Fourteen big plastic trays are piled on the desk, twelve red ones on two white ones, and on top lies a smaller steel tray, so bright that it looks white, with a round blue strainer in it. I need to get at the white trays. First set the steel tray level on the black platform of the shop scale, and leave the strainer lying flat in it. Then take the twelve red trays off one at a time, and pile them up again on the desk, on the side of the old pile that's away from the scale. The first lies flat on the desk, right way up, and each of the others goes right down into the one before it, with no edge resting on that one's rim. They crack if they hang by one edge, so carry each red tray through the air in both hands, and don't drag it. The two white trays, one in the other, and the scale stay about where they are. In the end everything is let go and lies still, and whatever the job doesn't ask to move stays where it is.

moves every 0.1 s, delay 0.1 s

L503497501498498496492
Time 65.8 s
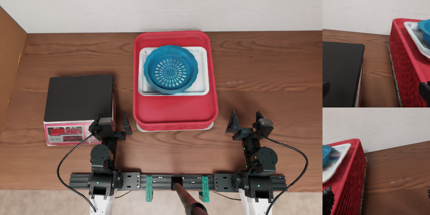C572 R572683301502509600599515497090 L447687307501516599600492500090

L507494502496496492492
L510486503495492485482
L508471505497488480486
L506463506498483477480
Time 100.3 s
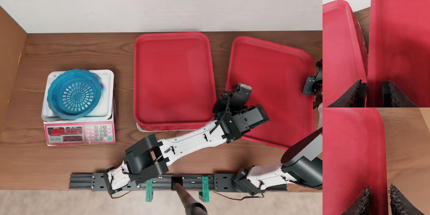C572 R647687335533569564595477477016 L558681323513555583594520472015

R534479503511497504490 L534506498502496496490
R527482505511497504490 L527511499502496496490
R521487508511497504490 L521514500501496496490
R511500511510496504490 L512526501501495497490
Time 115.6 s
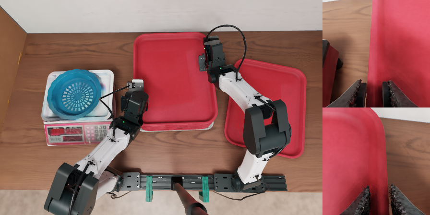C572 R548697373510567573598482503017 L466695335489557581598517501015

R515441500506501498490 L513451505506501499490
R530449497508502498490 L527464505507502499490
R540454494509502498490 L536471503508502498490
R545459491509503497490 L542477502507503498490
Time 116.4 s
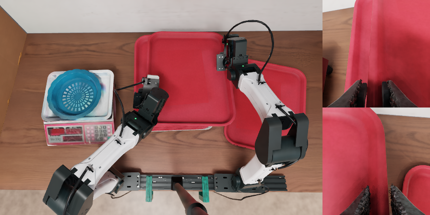C572 R568690366513570570599483498017 L484685332494557582598518495015

R547469488508502497490 L544487500505502498490
R545469487508502497490 L544487500505502499490
R544470487508502497490 L544488499504502499490
R544469488508502497490 L544488499504502498490
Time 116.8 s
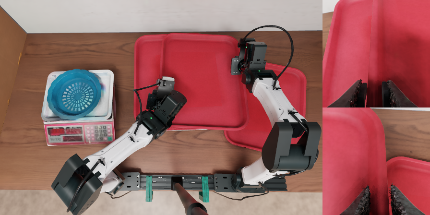C572 R582690361516570569598483494017 L497685331497557582598518491015

R544469488508502496490 L543489499505501498490
R543469488508501496490 L544489498505501498490
R543470487508501497490 L545490498504501498490
R543470487508501497490 L544490498504501498490
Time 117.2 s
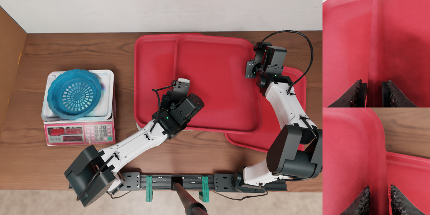C572 R594690357518570569598483491017 L508685330499557582598518488015

R542470488508501496490 L544490498505501498490
R541469488508501496490 L543491497505501498490
R541469487508501496490 L544491497504501498490
R541470487508501496490 L544491497504501498490
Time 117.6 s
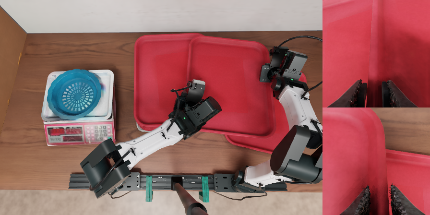C572 R608691352520570568598484488017 L522686328502557582597518485015

R541470487508501496490 L544492497504501498490
R541470487508500496490 L544493496504501498490
R540471488507500496490 L544493496504501498490
R540472490507500496490 L544494497505501498490
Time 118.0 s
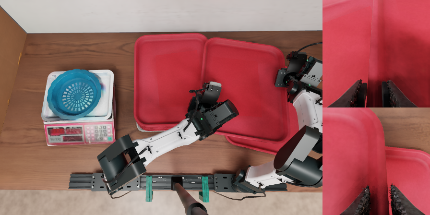C572 R625691345524570568597484482016 L537685326507557582596518480014

R540472492507499496490 L543495497505500498490
R540473494507499496490 L543495497505500499490
R539474495506498496490 L542495497505500499490
R539474494506498496490 L542495497505500499490
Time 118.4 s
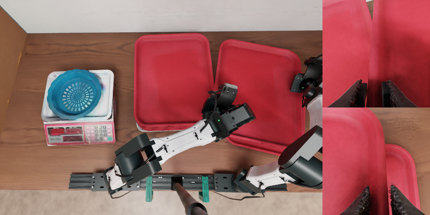C572 R638690340528569567596484477016 L549686324509557582596518477014

R540474494506498496490 L542496496505500499490
R539475494506498496490 L542497496505500499490
R539476494506498496490 L542499496504500498490
R539478494506498496490 L541500496504500498490
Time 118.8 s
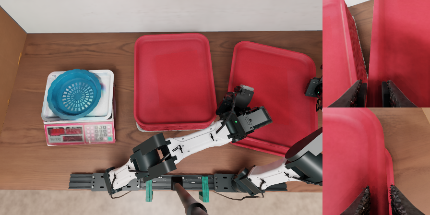C572 R651691335530569566595484474016 L562686323512557581595518473014

R530483496505498496490 L533507497504499498490
R521488499505497496490 L524513498505499498490
R510501503505496496490 L514524499505498498490
R505510506506496496490 L509534500505498499490
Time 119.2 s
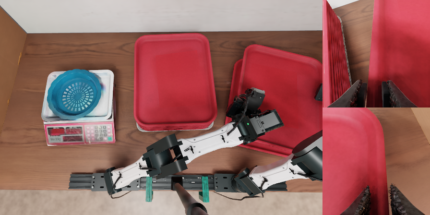C572 R661694332532568566595483472016 L571689321514557581594517471014

R500523503504496498490 L504543499504498501490
R497535499501497500490 L501550497502498502490
R497537498 L500552496502498502490
R496531498 L500548496502498502490
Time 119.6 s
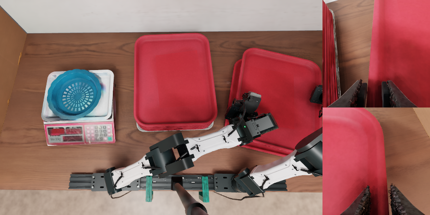C572 R663704333533565569594482472016 L573701322515555582595516472014

R496524498 L500542496502498502490
R496518499501497500490 L500536497503499502490
R496508500501497499490 L499527497503499501490
R495506500501497500490 L499524496503499502490
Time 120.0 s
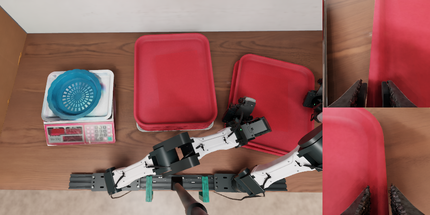C572 R663714333533565568594482472016 L573711322515555582595516473014

R495507500501497500490 L499522497503499502490
R495504501502497500490 L499520497503499502490
R495505500501497500490 L499519497503499502490
R494503500501497500490 L499518497502499502490
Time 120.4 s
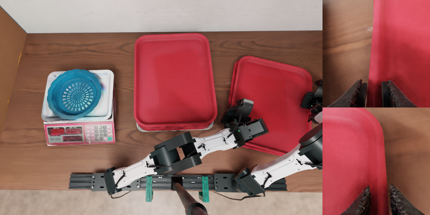C572 R663717333533565568594481472016 L573715322515555582595515473014

R495502500501497500490 L499516497502499503490
R494504501501497501490 L498517497502499503490
R494507501501497501490 L498519498502499503490
R494509502501497501490 L498521498502499503490
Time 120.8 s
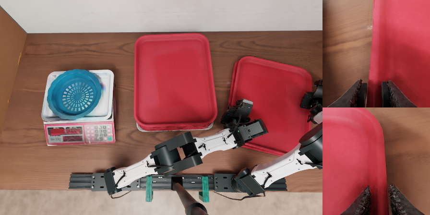C572 R663718333534564569594481472016 L573717322515555582595514473014

R493512501500497501490 L498522498502499503490
R493512500499497502490 L497521498502500504490
R493511499498498502490 L496519498502500504490
R493510498498498502490 L496516498501500504490
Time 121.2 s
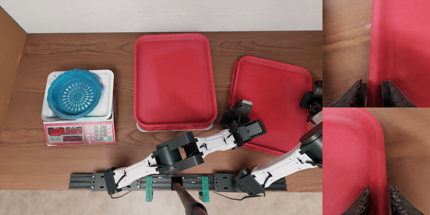C572 R663718334534562571594480472016 L574719322515554583596513474014

R493510499498498502490 L496515497501500505490
R493510498498498502490 L496515498501500505490
R492510498498498502490 L496514498501500505490
R493510498498498502490 L496514498501500505490
R493509498498498502490 L496513498501500505490
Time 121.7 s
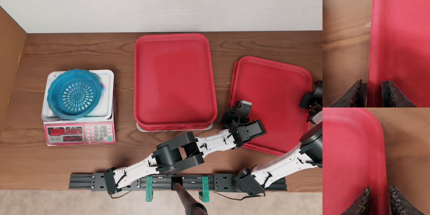C572 R663719334534562571594481472016 L574720322515554583596514474014

R494508498498498502490 L497510498501500504490
R494507499 L497507498501500504490
R494507499 L497505499501500504490
R494507499 L497504500501500503490
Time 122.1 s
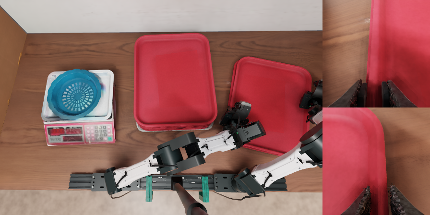C572 R663719334533562571594481473015 L573722322514553583595515474014

R495505499 L497502500
R498499499
R499494500
R499494500
